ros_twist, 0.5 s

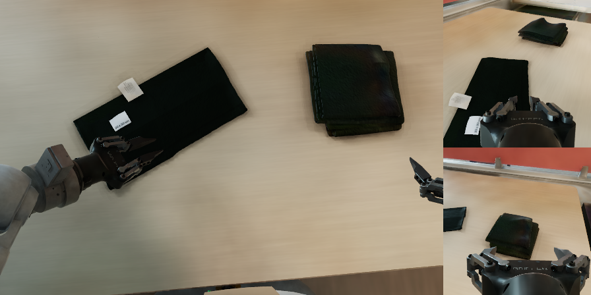R 298 -350 180, 79 19 -58, 24 -97 1, 102. L 374 115 62, 39 -72 -57, -88 -48 0, 24. Camera 91 17 1017, 27 -2 -96, -9 -100 0

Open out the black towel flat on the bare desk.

right_twist: {linear: {x: 0.000, y: 0.000, z: 0.000}, angular: {x: 0.00, y: 0.00, z: 0.00}}
right_gripper: {position: 0.102}
left_twist: {linear: {x: 0.005, y: -0.017, z: -0.008}, angular: {x: 0.00, y: 0.00, z: -0.05}}
left_gripper: {position: 0.022}
